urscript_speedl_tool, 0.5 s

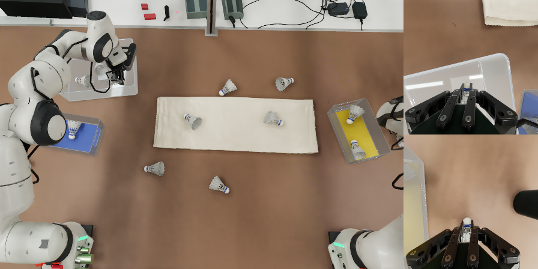R 818 1213 442, 20 98 6, 94 -21 28, 22. L -375 1206 685, -2 98 -19, -10 -19 -98, 19. Camera 1241, -1 94 33, 100 1 0

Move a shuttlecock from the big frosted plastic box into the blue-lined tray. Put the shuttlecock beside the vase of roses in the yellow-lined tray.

speedl(in_tool([0.001, -0.019, -0.201, 0.22, 0.17, -0.39]), a=5) # right
rq_move(254) # right
speedl(in_tool([-0.088, 0.136, -0.160, 0.08, -0.01, 0.08]), a=5) # left
rq_move(255) # left
